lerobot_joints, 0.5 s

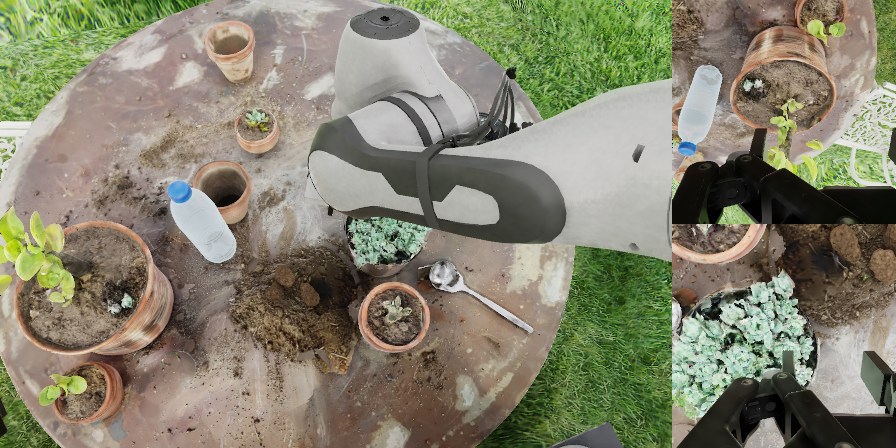R joints 11 10 9 -120 8 127 43, 518 -95 180, -9 11 -99, 50 86 6, 55. L joints 4 -64 8 -161 3 126 6, 344 366 389, 48 -1 -88, -2 100 -2, 89. Camera 220 34 841, 39 -14 -91, -34 -94 0
{"right_j1.pos": 11.0, "right_j2.pos": 10.1, "right_j3.pos": 8.5, "right_j4.pos": -120.0, "right_j5.pos": 7.9, "right_j6.pos": 127.2, "right_j7.pos": 43.4, "right_grip.pos": 62, "left_j1.pos": 4.1, "left_j2.pos": -63.6, "left_j3.pos": 7.5, "left_j4.pos": -160.8, "left_j5.pos": 2.7, "left_j6.pos": 125.6, "left_j7.pos": 5.6, "left_grip.pos": 100}

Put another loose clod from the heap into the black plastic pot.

{"right_j1.pos": 18.1, "right_j2.pos": 11.7, "right_j3.pos": 11.8, "right_j4.pos": -121.2, "right_j5.pos": 0.5, "right_j6.pos": 132.1, "right_j7.pos": 53.6, "right_grip.pos": 61, "left_j1.pos": 4.1, "left_j2.pos": -63.6, "left_j3.pos": 7.5, "left_j4.pos": -160.8, "left_j5.pos": 2.7, "left_j6.pos": 125.6, "left_j7.pos": 5.6, "left_grip.pos": 100}
